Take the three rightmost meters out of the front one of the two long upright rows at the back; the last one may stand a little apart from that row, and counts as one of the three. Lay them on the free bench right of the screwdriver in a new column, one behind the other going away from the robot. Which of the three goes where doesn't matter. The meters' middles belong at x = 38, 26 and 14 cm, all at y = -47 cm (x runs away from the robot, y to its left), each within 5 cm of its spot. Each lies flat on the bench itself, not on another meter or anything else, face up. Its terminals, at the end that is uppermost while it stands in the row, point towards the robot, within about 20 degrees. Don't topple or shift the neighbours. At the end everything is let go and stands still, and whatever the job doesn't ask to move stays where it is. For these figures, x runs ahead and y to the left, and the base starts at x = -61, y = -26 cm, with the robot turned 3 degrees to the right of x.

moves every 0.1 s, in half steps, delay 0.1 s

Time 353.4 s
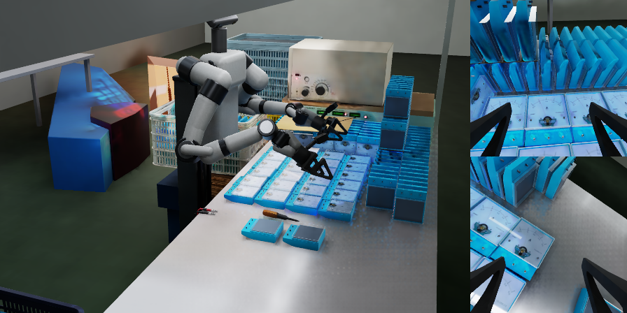C520 R578672665576564492511475404089e460654685 L614670769585536461458500409089e507648839

R567492533518516503500
R568486530515518503500
R570490529516520504500
R566492534515516503500
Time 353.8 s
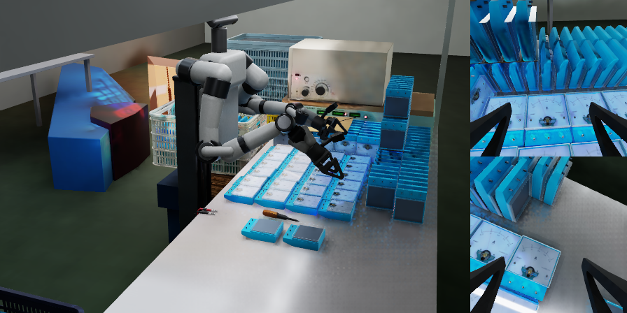C520 R588672668573568489500485401089e475655688 L614670769585536461458500409089e507648839

R568488534515518503500
R568494534516520504500
R566492538518516503500
R568488537517516502500
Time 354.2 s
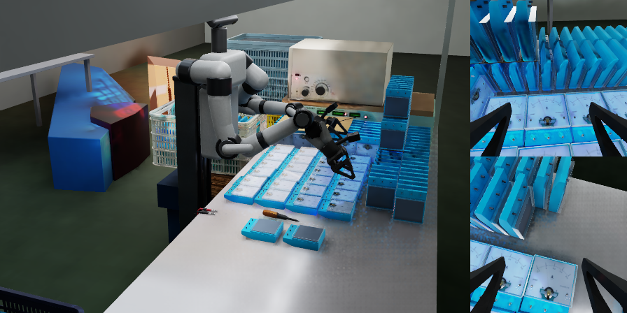C520 R602673675568572487485497401089e495654700 L614670769585536461458500409089e507648839

R563492533516518504500
R559494533516516504500
R542488524510510501500
R534490519507508500500
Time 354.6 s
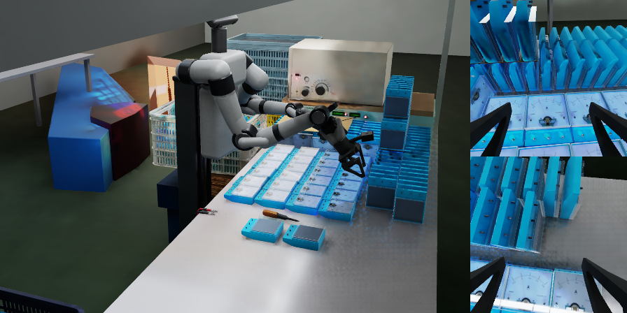C520 R613673680564576487474506404089e509649710 L614670769585536461458500409089e507648839

R531494517505508501500
R531494517507508500500
R528488516506506499500
R523490512504504500500
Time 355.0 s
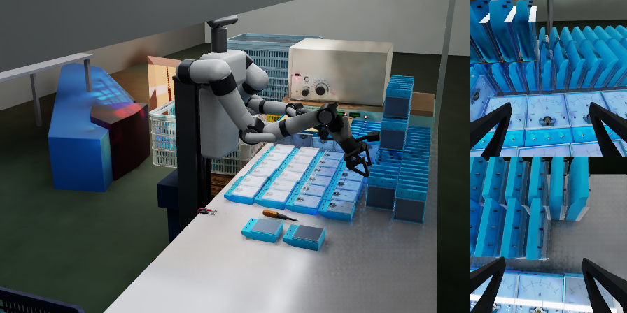C520 R618674683561578487468509406089e515645715 L614670769585536461458500409089e507648839

R520494511503502501500
R519492510503504501500
R519492510504504500500
R520490511503504498500
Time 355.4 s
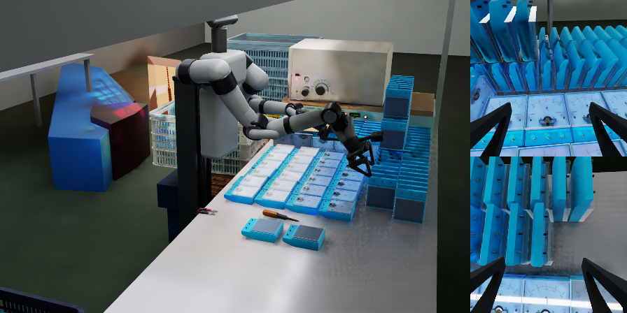C520 R620674684560579487464511407089e518642717 L614670769585536461458500409089e507648839

R514490508
R508490507
R505494504
R504494502
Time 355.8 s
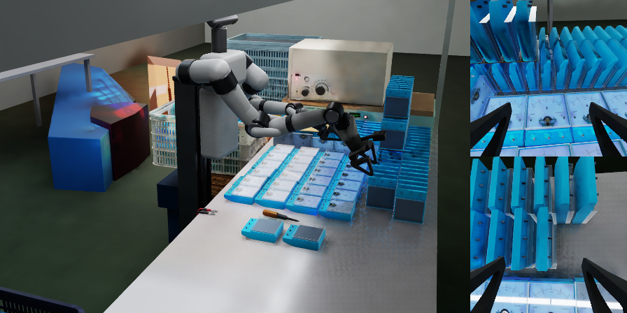C520 R622673685560579487463513408089e520640718 L614670769585536461458500409089e507648839

R504494502
R502496503
R502496503
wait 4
R510508497500500500460
R518516494500500500460
R522522494501500502467
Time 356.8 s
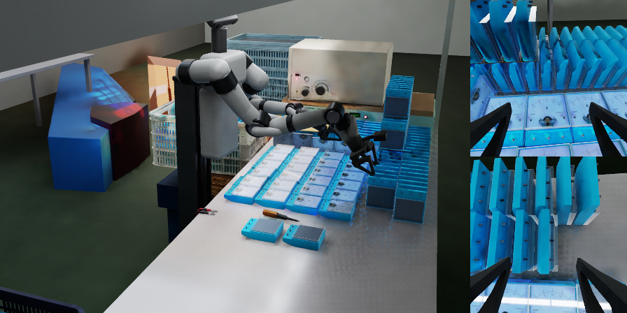C520 R624675685560579486463512408066e521639718 L614670769585536461458500409089e507648839

R523522496500500500487
R521520500
R514520501
R509520499
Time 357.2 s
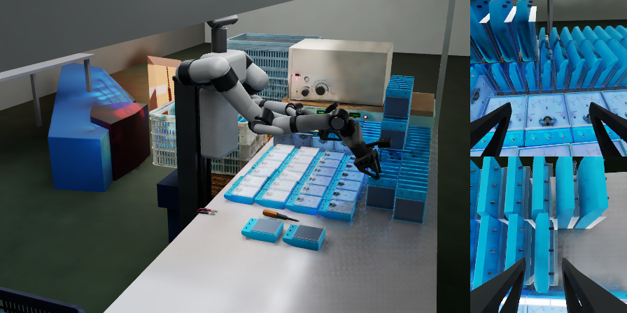C520 R627680684559579486462512408042e523636717 L614670769585536461458500409089e507648839

R507510500
R506506499
R506506499
R503510501
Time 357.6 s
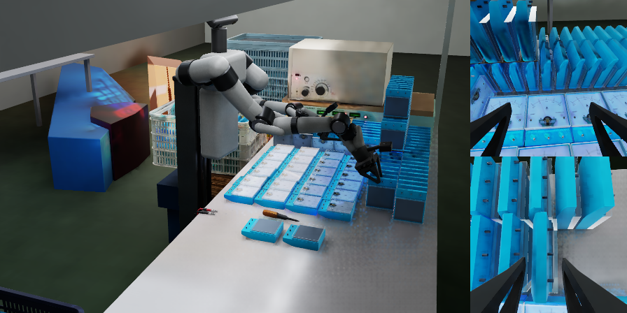C520 R628683683559579485462511408042e524635716 L614670769585536461458500409089e507648839

R502512503
R503514501
R501510502
hold
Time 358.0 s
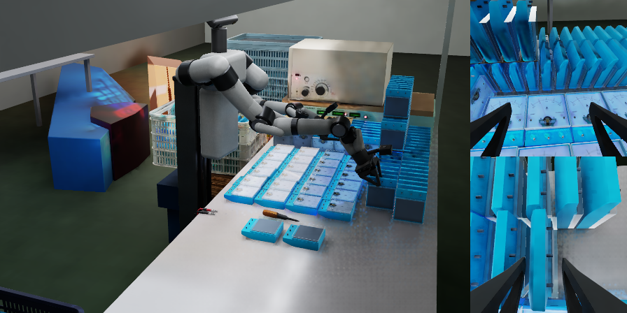C520 R628686683559579485462511408042e524635716 L614670769585536461458500409089e507648839

R504496502
R503496501
R504496502
R501496502
hold
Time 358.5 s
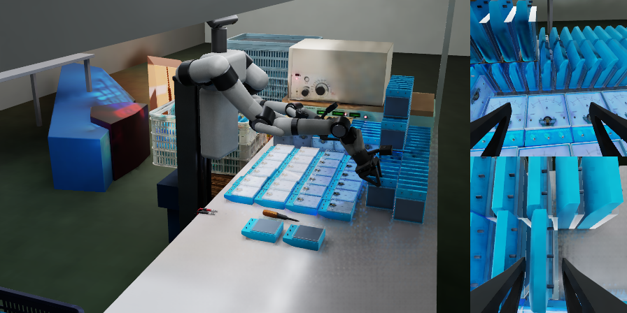C520 R629686684559579486462511408042e524635716 L614670769585536461458500409089e507648839

hold
hold
R500498500502500499460
R500500500502500499460
R500498500500500500470
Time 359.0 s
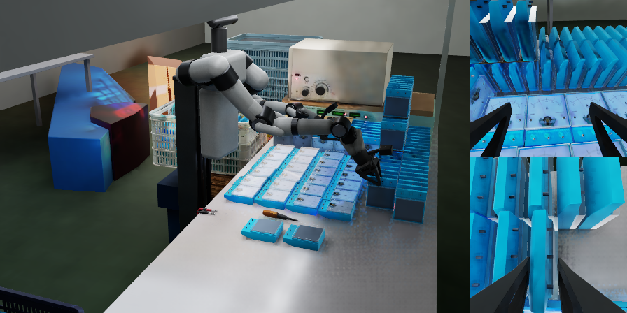C520 R629686684560579486463512408031e524635716 L614670769585536461458500409089e507648839

R500498500500500500470
R500498500500500500470
R499484498
R498468497
R496454489
R496444486
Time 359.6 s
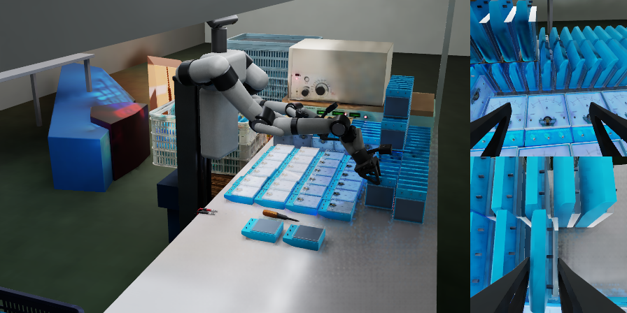C520 R628684683559580486462512408031e524635716 L614670769585536461458500409089e507648839

R493438481
R489438474
R494458482
R502478496
